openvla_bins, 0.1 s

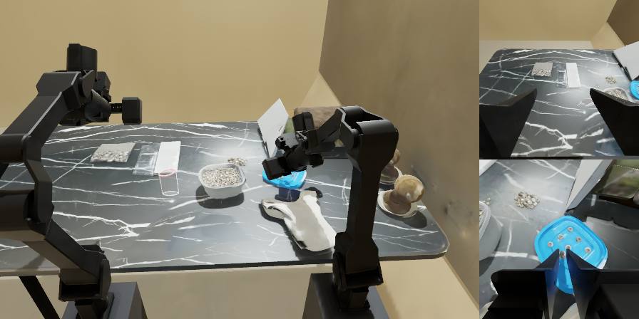R 141 33 1054, -27 32 91, 91 -24 35, 9. L -326 -103 842, -4 11 99, 100 -2 5, 86. Camera 675, 0 -82 -57

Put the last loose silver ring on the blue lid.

132 132 129 127 129 129 9 128 128 128 128 128 128 255
